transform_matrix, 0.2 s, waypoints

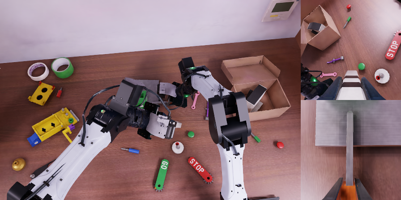R 450 -104 22, 3 49 -87, 99 -14 -4, 14. L 262 -71 247, -2 -82 -58, -82 34 -45, 20. Camera -1 1 919, 47 -3 -88, -9 -100 -2
right matrix: 0.139 0.990 0.029 0.450 0.863 -0.135 0.486 -0.104 0.485 -0.043 -0.874 0.022; gripper: 0.014
left matrix: -0.568 -0.823 -0.021 0.262 -0.466 0.343 -0.816 -0.071 0.678 -0.453 -0.578 0.247; gripper: 0.020

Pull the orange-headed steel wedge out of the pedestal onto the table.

right matrix: 0.099 0.993 0.065 0.457 0.852 -0.119 0.510 -0.100 0.514 0.004 -0.858 0.038; gripper: 0.000
left matrix: -0.569 -0.822 -0.019 0.263 -0.466 0.341 -0.816 -0.071 0.678 -0.456 -0.577 0.246; gripper: 0.000
